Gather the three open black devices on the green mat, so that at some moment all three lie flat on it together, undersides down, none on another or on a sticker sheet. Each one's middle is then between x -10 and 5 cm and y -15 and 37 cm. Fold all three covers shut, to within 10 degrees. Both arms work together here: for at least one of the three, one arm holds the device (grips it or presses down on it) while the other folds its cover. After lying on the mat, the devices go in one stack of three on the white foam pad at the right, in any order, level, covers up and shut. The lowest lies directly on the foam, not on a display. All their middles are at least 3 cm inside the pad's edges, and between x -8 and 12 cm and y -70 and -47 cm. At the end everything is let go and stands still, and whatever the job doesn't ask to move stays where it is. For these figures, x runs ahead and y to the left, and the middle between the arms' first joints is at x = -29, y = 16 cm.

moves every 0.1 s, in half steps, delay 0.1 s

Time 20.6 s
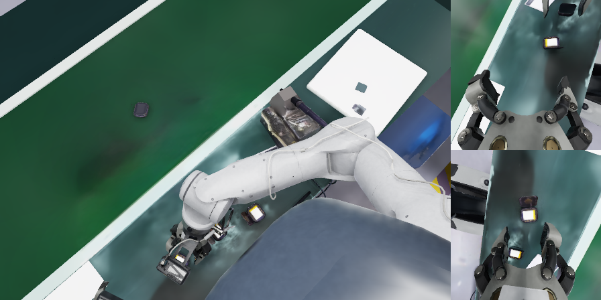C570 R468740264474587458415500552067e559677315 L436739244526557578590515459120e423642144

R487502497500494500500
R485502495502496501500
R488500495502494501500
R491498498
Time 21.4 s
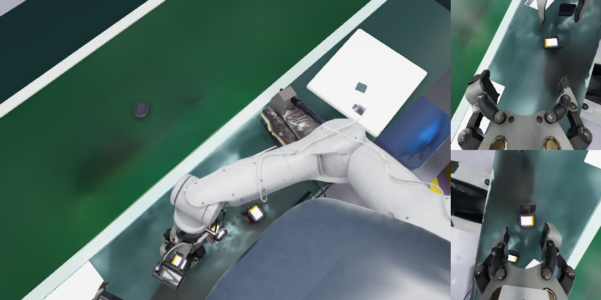C570 R465741262476587456412500547067e555676314 L436739244526557578590515459120e423642144

R499500507
R499500504
hold
hold
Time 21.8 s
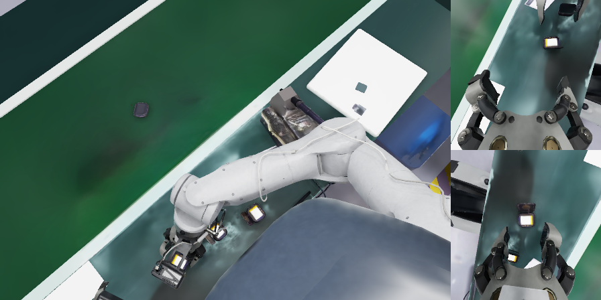C570 R465741263476587457412500547067e554676314 L436739244526557578590515459120e423643144

hold
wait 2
R498520496 L508510518
R497542492 L517520533
R500548484 L525522542
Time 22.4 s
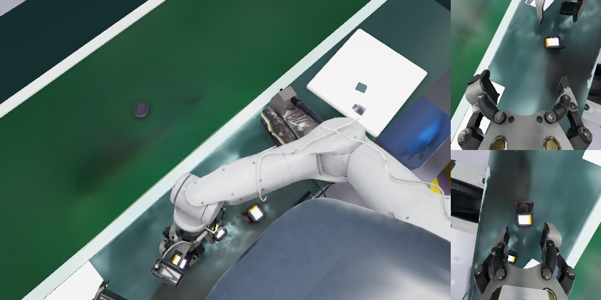C570 R464743263475587457412499548067e554676314 L436740246526557578590515460120e423644145

R501538480 L521520537
R500528484 L517516530
R500520487 L512512526
R501514490e492494503 L509510523
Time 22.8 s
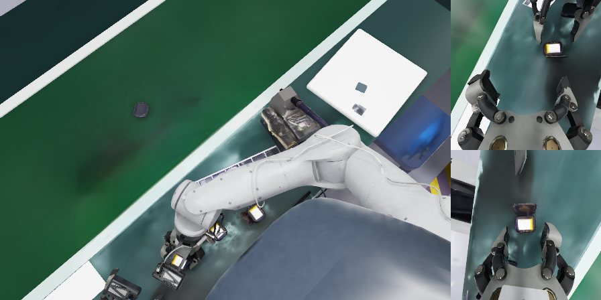C570 R464751262476587457412499548067e553679311 L440745253526557578590514459120e422649151

R501510490e490490505 L507508519
R500506497 L507506514
R497504497 L507504514
R498504496 L505504515
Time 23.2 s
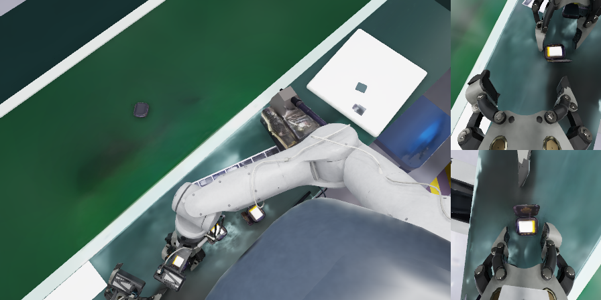C570 R464753261476587457412500548067e552678312 L441746255526557578590514459120e421651153

R498506496 L505504515
R500506494 L505504512
R501504493498500499474 L503502508
R502502491498500499474e495494503 L500500506
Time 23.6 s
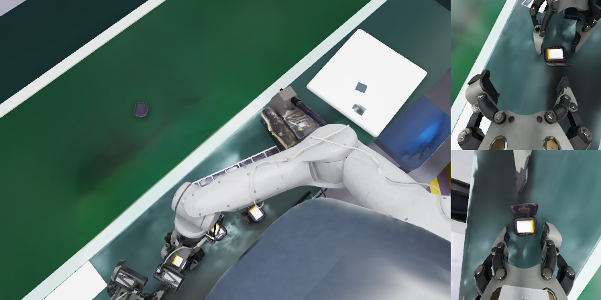C570 R464753261476587457412500548058e552678311 L442747257526557578590514459120e421652155

R501500493500500500484e496494505 L500498506
R501500496500498500495 L500498506
R501500496500498500495 L502498504
R498500496500500500495
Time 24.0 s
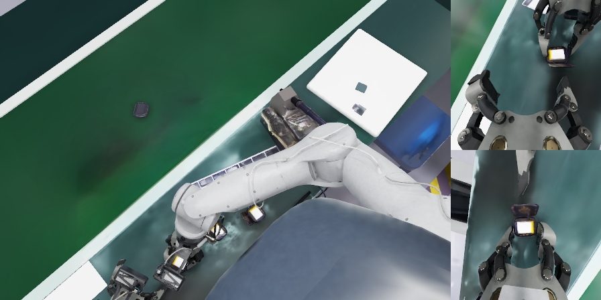C570 R464753261476587457412500548047e551677312 L442747257526557578590514459120e421653155

R498500496500500500505
hold
hold
hold
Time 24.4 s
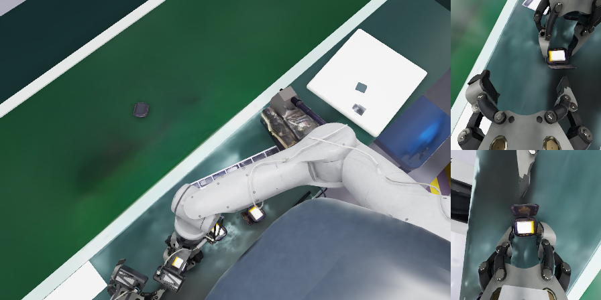C570 R464753260476587457412500548047e551677312 L442747258526557578590515459120e421653156

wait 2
L508498515
L518496528500496500500
L523490538
L523488535
L510492522
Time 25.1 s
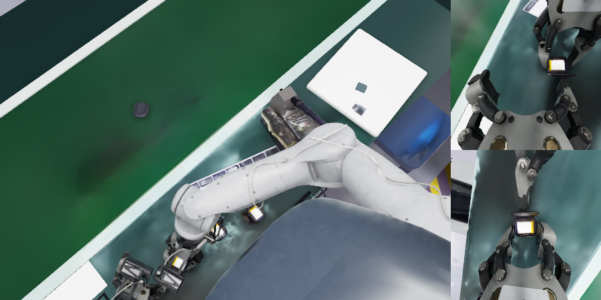C570 R464753260476587457412500548047e551677312 L446746264524557578591514461120e421655158

L509498521
L507502522
L507502522
L504504517
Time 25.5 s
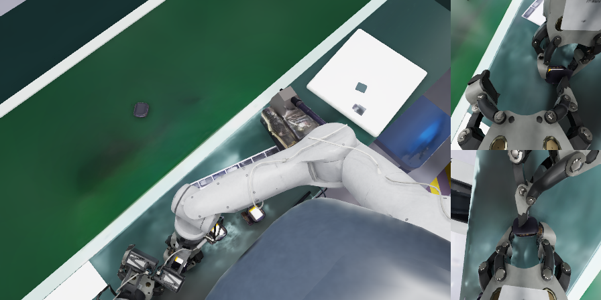C570 R464754260476587457412500548047e551677312 L448746267525557578591514461120e421656161

L502508513
L502508513
L501508508
L500510506
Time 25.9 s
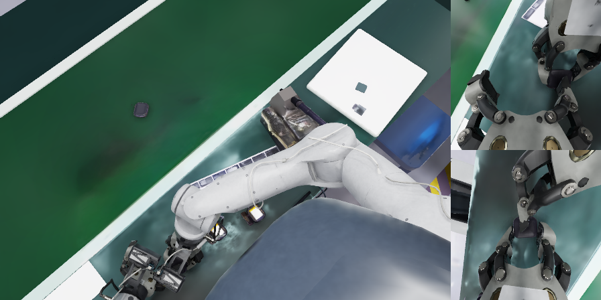C570 R464754260476587457412500548047e551677312 L449748270525557578591514461121e421658163

L500514506
L500514503
L498508499
L498504499
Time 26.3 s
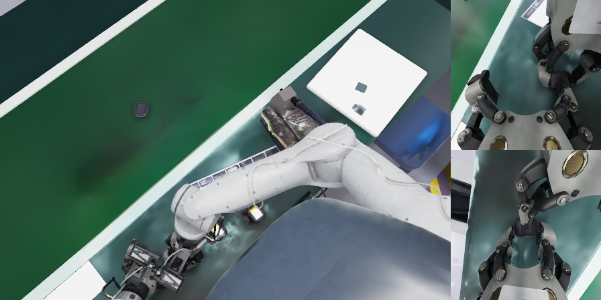C570 R464754260476587457412500548047e551677312 L449749270525556579591514461121e421658163

L498504499
L498504499
L498504499
L498504499
L498504499
L498504499
L498504499
L498504499
L498504499
L498504499
L498504499
R500500500499500502490 L492478485
L485452471
R502502504 L484462479
R507472514 L477458465
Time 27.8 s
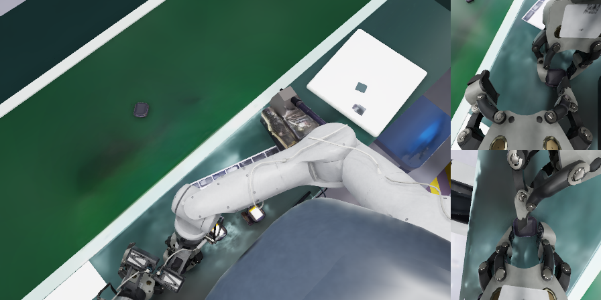C570 R464753260476587456412500548047e552677313 L447743267525557579591515461121e421653158

R510442522 L471442441
R523422546502512501490 L462432436
R542422565502520501490 L469432447
R551442567502522501490 L482458472
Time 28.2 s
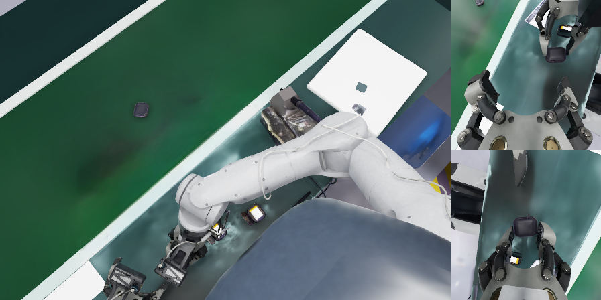C570 R470740266474587457416501554047e559673318 L443731255525557578591514461121e422645148

R545460562502522501490 L491484492
R545468555502522501490
R528478538502514501490
R531478534500514500490 L496500499
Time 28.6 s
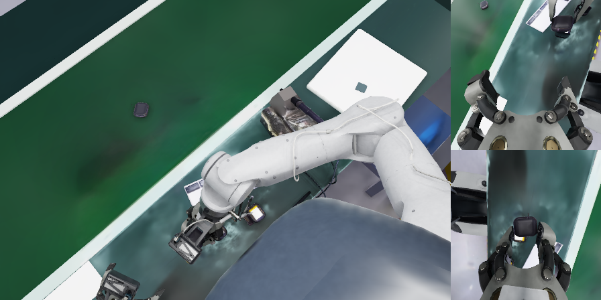C570 R477733276468587462424500565047e573667323 L442729255525557579591514461121e422642145

R539472541500518500490 L496500499
R545468555503522500490
R531480537501516498490
R530480536500514500490
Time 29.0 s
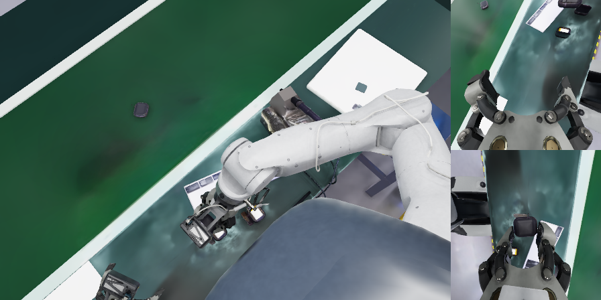C570 R484728283464587466432500573047e583664324 L442729255525557579591514461121e422642145

R537472542502520501490
R545468555502524501490
R531480534500514500490
R530480536500516500490e545486491
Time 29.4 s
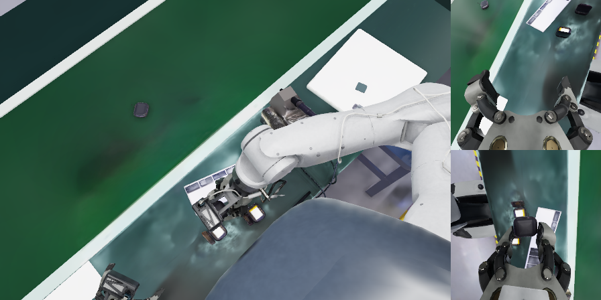C570 R491723292460587471442500582047e595658324 L441729255525557579591514461121e422642145

R537472542500520500490e556478487
R547470553502524501490
R533480536502516501490
R533480536501514498490
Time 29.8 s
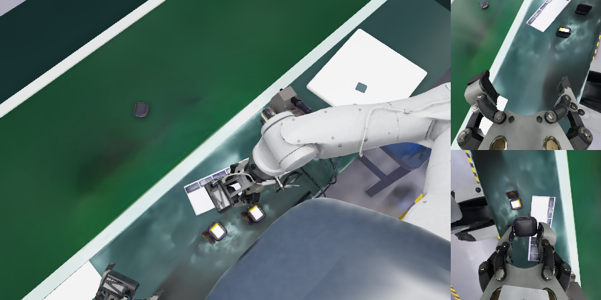C570 R499718299456587477454500589047e605653322 L441729255525557579591514461121e422642145

R537472542500520500490
R544466556502524501490
R530476539503516500490
R530478539503516500490
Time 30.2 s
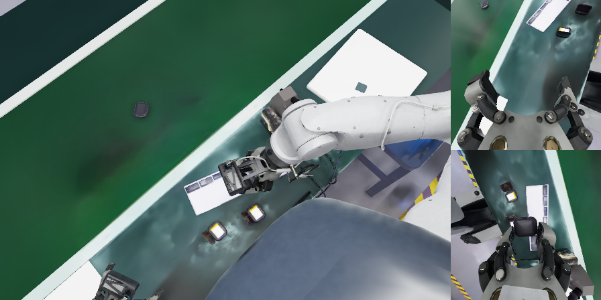C570 R506713307454587483465501594047e614646318 L441729255525557579591514461121e422642145

R537470542502520501490
R544464556503524500490
R530476539503516500490
R530476539503516503490
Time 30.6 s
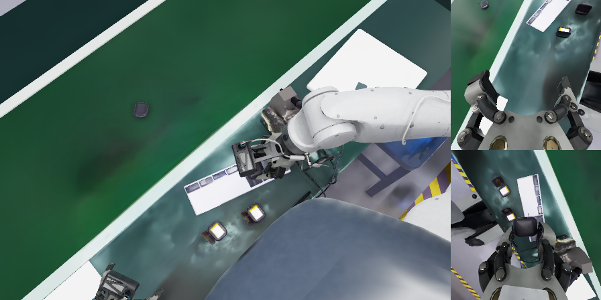C570 R512708314453587488477501597047e620640315 L441729255525557579591514461121e422642145

R537470542500520503490
R546466557503524500490
R529476540503516500490
R528474538503516500490
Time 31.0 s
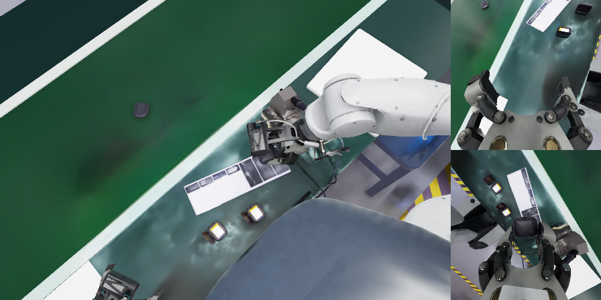C570 R519703322451587494489501599047e626633309 L441729255525557579591514461121e422642145

R538470545502520501490
R547464556503524500490
R531476540503516500490
R531478540504516501490
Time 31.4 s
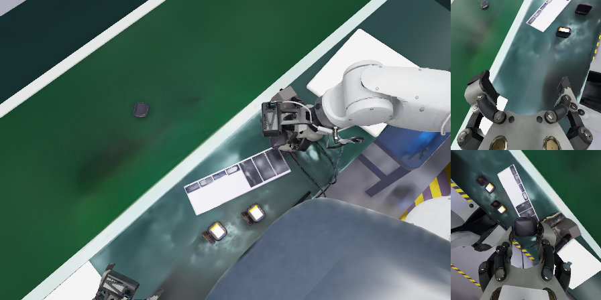C570 R527697330451587501503500600047e631627303 L441729255525557579591514461121e422642145

R539474547502520501490
R550470559502526501490e517460465
R533480541503516500490e510470477
R540492539501516498490
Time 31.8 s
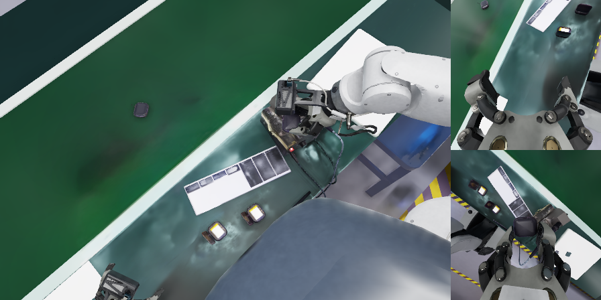C570 R534692338451587508516500599047e634622298 L441729255525557579591514461121e422642145

R548492546500522500490
R558490558501528498490
R535492536501518498490
R535500536502518501490
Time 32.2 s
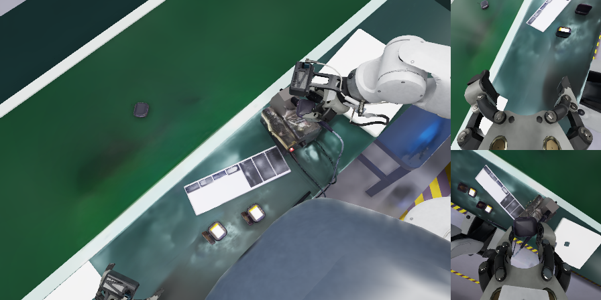C570 R542691346453587515530500595047e636619293 L441729255525557579591514461121e422642145

R546508545502522501490
R559510554501528498490
R556516551500528500490
R556526548500526500490
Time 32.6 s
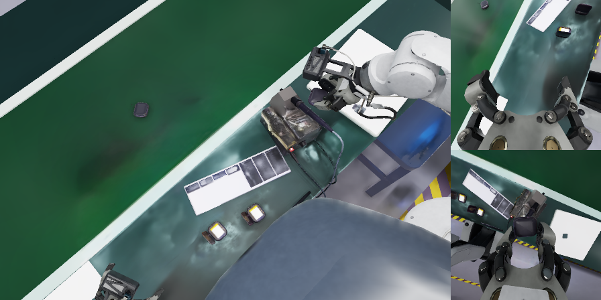C570 R552693356455587523546500589047e637617291 L441729255525557579591514461121e422642145

R559532545500526500490
R538520527501516498490
R536526526501516498490
R542538534500520500490
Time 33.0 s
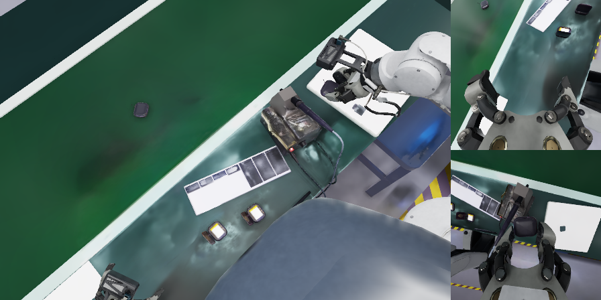C570 R560697362459586529557500582047e637616290 L441729255525557579591514461121e422642145

R553548537498524499490
R532532524498516499490
R530534520500514500490
R536542528500518500490
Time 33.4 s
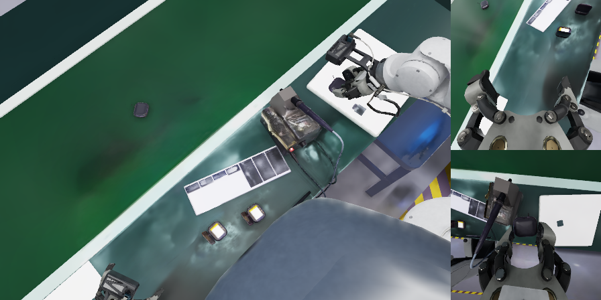C570 R567704369463586534568500573047e637617292 L441729255525557579591514461121e422642145

R548554530498522499490
R527534521500514500490
R530536520500514500490
R538542530500520500490
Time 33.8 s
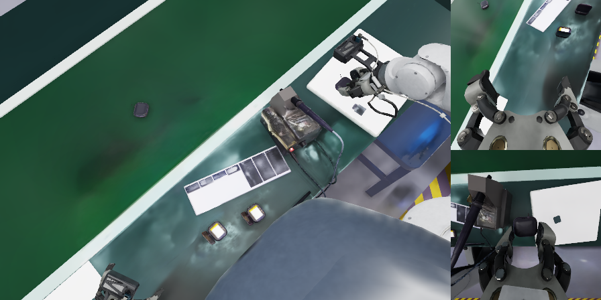C570 R574712374467586538576500564047e636619294 L441729255525557579591514461121e422642145

R548554530498522499490
R528536519500512500490
R528538519500514500490
R533546526500520500490
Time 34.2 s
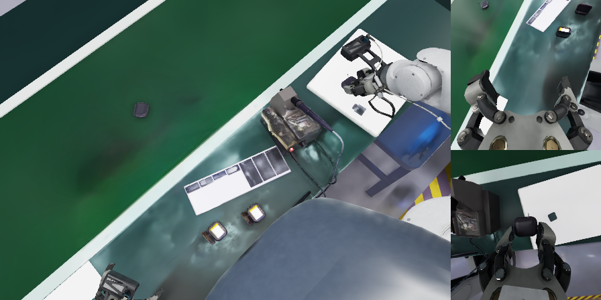C570 R582720379472586542584500554047e635622297 L441729255525557579591514461121e422642145

R537552524498520499490
R526540519498512499490
R518534513501510498490
R512532510501510498490
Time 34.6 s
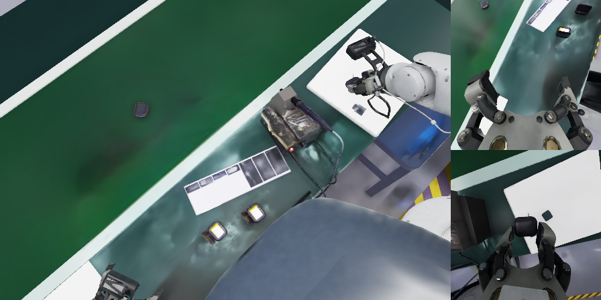C570 R587728384478587545590500544047e633625301 L441729255525557579591514461121e422642145

R510532506498508499490
R509526508500508500490
R508522507500506500490
R507518504500504500490
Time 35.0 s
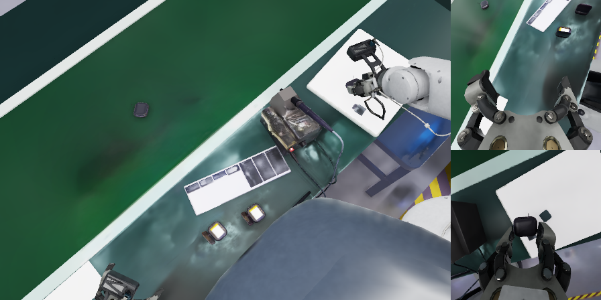C570 R589733385480587545592500539047e632627303 L441729255525557579591514461121e422642145

R506514505
R507514504501504498490
R505514504501506498490
R503514503
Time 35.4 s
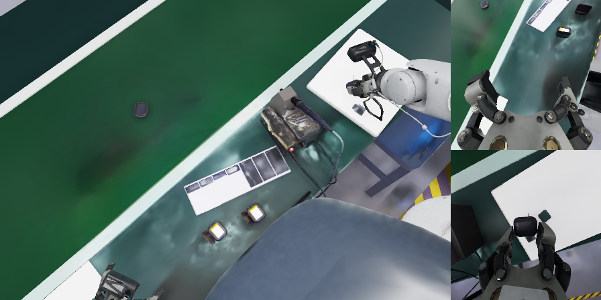C570 R590736386482587546593500536047e631629304 L441729255525557579591514461121e422642145

R503510503
R504504501
hold
hold
